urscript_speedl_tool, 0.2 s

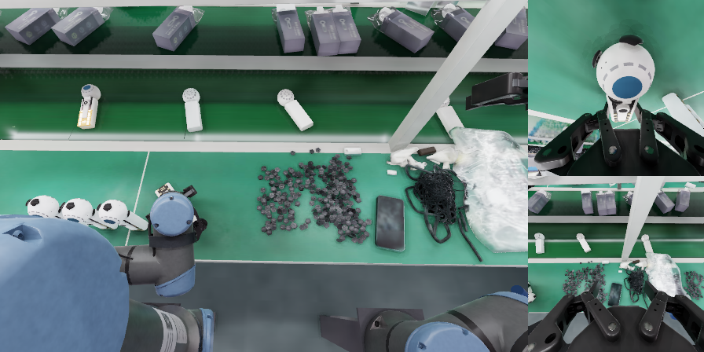R 369 335 292, 2 88 47, 100 -1 -3, 88. L -279 725 276, -34 85 40, -77 -1 -64, 51. Camera 752, -1 90 44, 100 1 0

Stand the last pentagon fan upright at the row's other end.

speedl(in_tool([0.000, 0.000, 0.000, 0.00, 0.00, 0.00]), a=5) # right
rq_move(0) # right
speedl(in_tool([-0.017, -0.003, -0.027, 0.00, 0.00, 0.00]), a=5) # left
rq_move(227) # left
